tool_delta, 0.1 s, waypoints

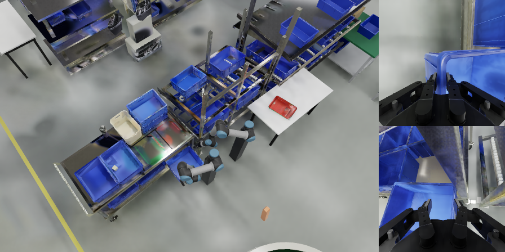R 117 3465 1454, -59 80 14, 64 35 68, 47. L -48 3634 1048, -30 88 37, -53 -48 70, 17. Camera 3835, 1 89 45, 100 -1 0

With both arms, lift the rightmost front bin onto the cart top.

R438538571502496509499 L500501500501500501483
